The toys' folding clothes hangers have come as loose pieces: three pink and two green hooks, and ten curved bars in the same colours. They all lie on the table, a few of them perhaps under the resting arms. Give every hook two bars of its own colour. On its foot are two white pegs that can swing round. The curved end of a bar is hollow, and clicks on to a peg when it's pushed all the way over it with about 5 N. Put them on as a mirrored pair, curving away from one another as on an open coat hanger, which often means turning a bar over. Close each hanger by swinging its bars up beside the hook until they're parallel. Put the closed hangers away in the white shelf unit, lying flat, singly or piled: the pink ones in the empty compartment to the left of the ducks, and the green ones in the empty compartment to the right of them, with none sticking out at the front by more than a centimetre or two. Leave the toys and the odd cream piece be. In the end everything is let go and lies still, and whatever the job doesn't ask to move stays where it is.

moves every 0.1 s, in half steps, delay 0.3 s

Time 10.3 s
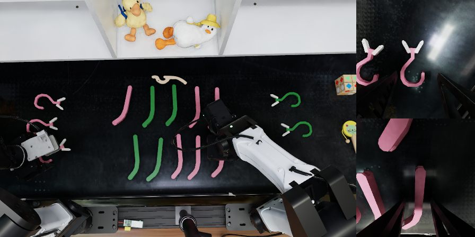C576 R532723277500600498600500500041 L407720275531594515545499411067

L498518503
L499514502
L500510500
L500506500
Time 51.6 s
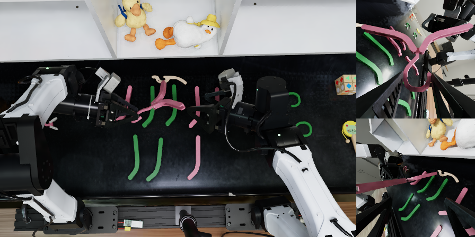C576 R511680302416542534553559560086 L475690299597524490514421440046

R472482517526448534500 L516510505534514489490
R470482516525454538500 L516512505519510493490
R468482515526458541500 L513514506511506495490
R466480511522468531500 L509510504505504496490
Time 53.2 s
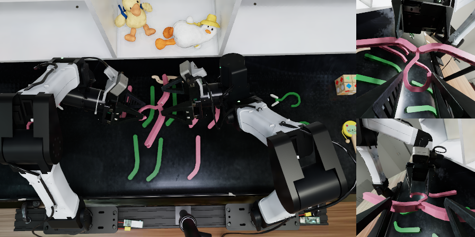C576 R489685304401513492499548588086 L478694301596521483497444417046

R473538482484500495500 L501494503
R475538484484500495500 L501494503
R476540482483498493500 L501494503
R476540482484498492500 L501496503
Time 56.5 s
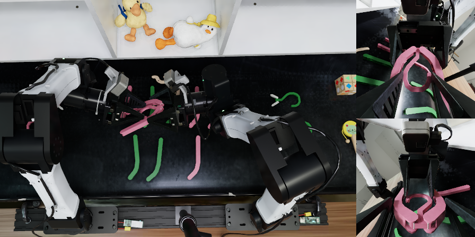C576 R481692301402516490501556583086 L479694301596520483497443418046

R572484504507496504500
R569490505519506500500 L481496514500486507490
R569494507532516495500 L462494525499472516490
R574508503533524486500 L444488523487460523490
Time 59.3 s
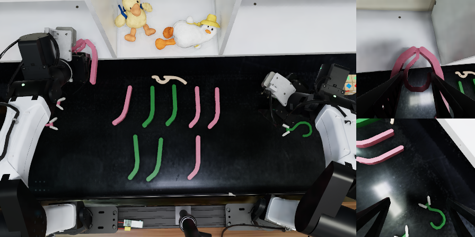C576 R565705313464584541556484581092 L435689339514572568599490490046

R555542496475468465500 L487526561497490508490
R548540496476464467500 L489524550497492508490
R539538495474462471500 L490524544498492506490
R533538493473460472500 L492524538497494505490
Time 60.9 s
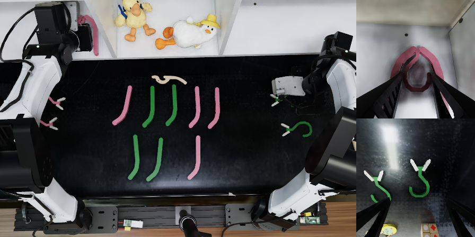C576 R588712316499600503496497600092 L432695362504573569600495500046

R498528489490500501500 L492522512497494505490
R498524492491500499500 L493520507497496505490
R497516493493500500500 L497510505
R498508496 L498502503
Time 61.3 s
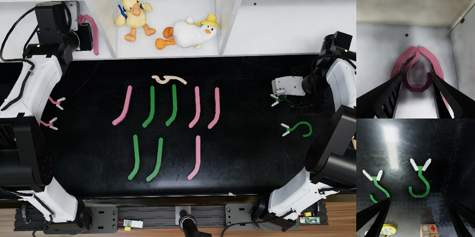C576 R588713316499600502495498600092 L432696363503573568600495501046

R497504498
hold
hold
hold
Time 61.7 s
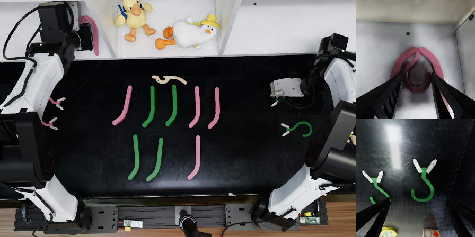C576 R588716315499600499495501600092 L431698363500573568600497503046

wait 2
R502510501500500500475 L501502498500500500514
R503520502500500500475 L501502498500500500511
R505524503500500500487 L501494498500500500509
R505526503 L499486497
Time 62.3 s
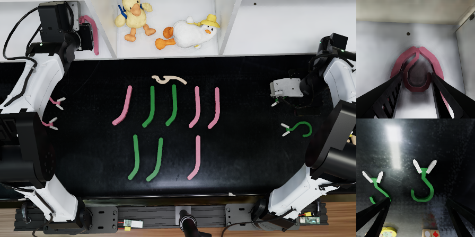C576 R588716315500600498495502600092 L431698364500573568600497503046

R504522501 L499478497512500500500
R504520498 L499472497523500501500
R503516495 L500478488523500501500
R502518497 L500492474509500501500
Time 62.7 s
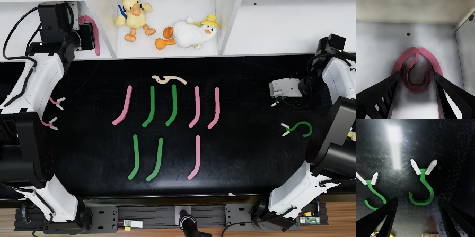C576 R589719316499600498495502600067 L431697364500573569600497503057

R504520498 L501490477
R504522498 L500486481
R503522499 L500484481
R503516499 L500484481
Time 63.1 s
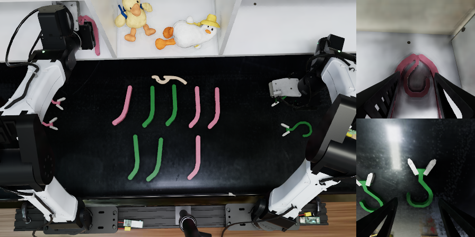C576 R589720317500600498495502600067 L431696366500565576600497502057

R504510498 L500486488
R504506498 L500494493
R504506498 L501504496
R504506498 L499506497
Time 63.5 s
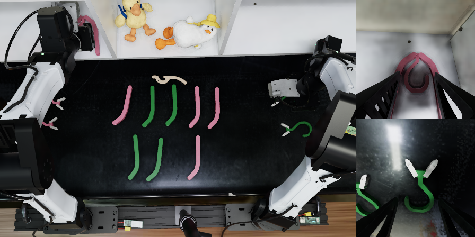C576 R589723317499600498495502600067 L431694364500565576600497503057

R504506498
R502506494
R500506493
R500506493
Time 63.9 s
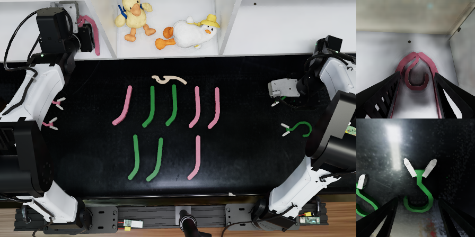C576 R589723318499600498495502600067 L431694363500565576600497503057

R501502496
hold
hold
L499500504498500499536
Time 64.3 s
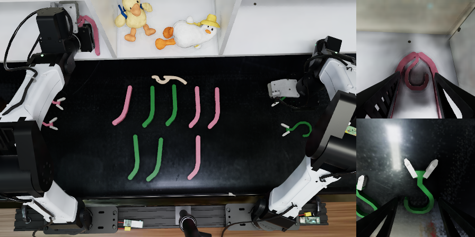C576 R589723317499600498495502600067 L431694363500565576600497503057

L501500510497500501536
L501500520497500501517
L501498532
L501498546498502503500
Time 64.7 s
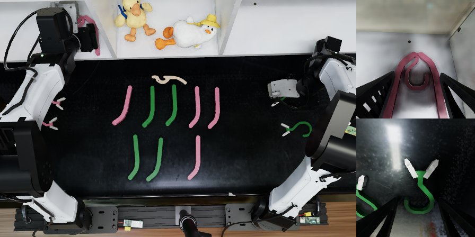C576 R589723317499600498495502600067 L431694363500565576600497503083

L500510550495502504500
L501516539495502504500
L501516534495502504500
L500514533495502504500
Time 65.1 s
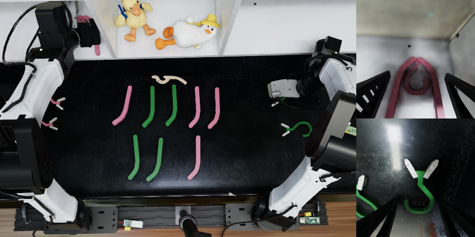C576 R589723317499600498495502600067 L431692367499565576600498503092

L499510531
L500518522
L501524517
L501530517
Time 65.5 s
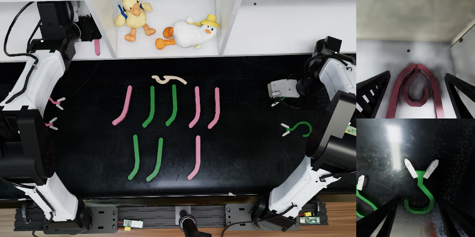C576 R589723317499600498495502600067 L431693370499566575600499502092

L501532520
L501532517
L502534516
L501530513
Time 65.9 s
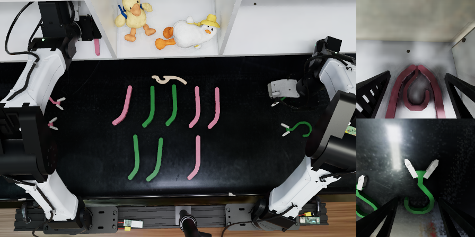C576 R589723317499600498495502600066 L431694371499566575600499502092

L501530510
L502528508
L502528508
L502526508
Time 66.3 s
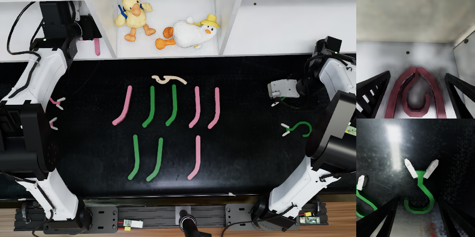C576 R589723317499600498495502600066 L431695372499565576600499502092

L502526508
L500520507
L500504507
L499490509
L500490507
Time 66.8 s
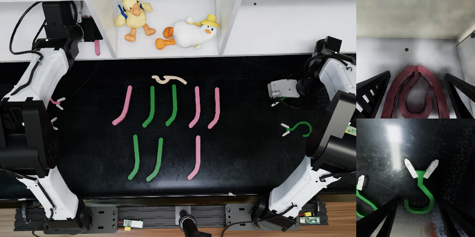C576 R589723317499600498495502600066 L431699372499567574600500502092

L501496503
hold
hold
R500500500500500500460 L500502500498500499480
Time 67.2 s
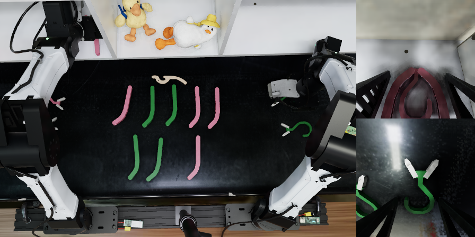C576 R589723317499600498495502600066 L431698374499567574600500501092

R500500500500500500460 L500502500498500499480
R500500500500500500460 L500502500498500499490
R500500500500500500460 L499504497
R500500500500500500460 L499504497
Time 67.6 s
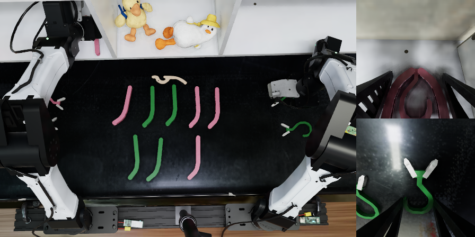C576 R589723317499600498495502600047 L431698374499567574600500501077

L499504497
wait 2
R500476500
R500452500
R479440496503514499490
R463428502511526495490
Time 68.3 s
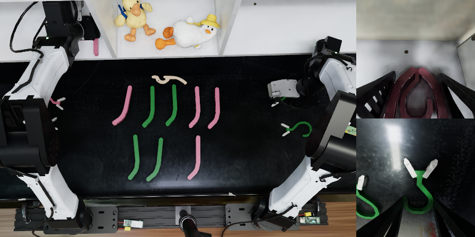C576 R589723317499600498495502600047 L431698374499567574600500501073

R446434498513538494490
R431452485511544495490
R432478477507550497490
R438488478506552499490
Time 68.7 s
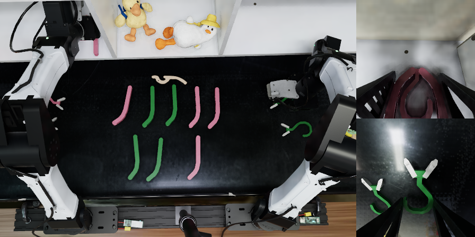C576 R586718314498600495500505600047 L431698374499567574600500501073

R449490486508552498490
R457490493509552497490
R463492497509548497490
R469494499509542497490
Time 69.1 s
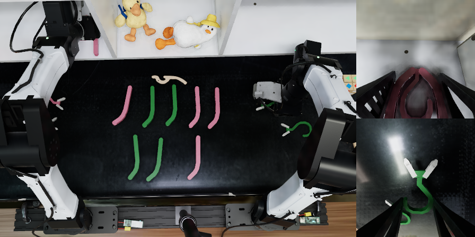C576 R575717309499600493520507598047 L431698374499567574600500501073

R482496505510530499490
R490498508510520499490
R495498511510512499490
R495500508507506500490
